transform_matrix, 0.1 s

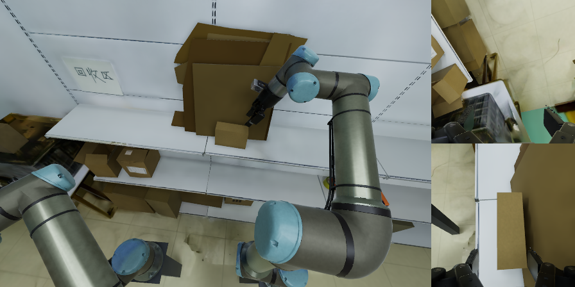R 505 -124 706, 5 42 -91, 99 -12 0, 64. L 97 667 632, 20 43 -88, -92 40 -2, 87. Camera -56 1 1184, 65 2 -76, 7 -100 3
right matrix: 0.114 0.992 0.048 0.505 0.901 -0.124 0.416 -0.124 0.418 -0.004 -0.908 0.706; gripper: 0.064
left matrix: -0.341 -0.918 0.204 0.097 -0.813 0.397 0.427 0.667 -0.473 -0.020 -0.881 0.632; gripper: 0.087

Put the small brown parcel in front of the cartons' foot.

right matrix: 0.114 0.992 0.051 0.504 0.901 -0.125 0.415 -0.125 0.418 -0.001 -0.908 0.709
left matrix: -0.341 -0.918 0.204 0.097 -0.813 0.397 0.426 0.667 -0.472 -0.020 -0.881 0.632
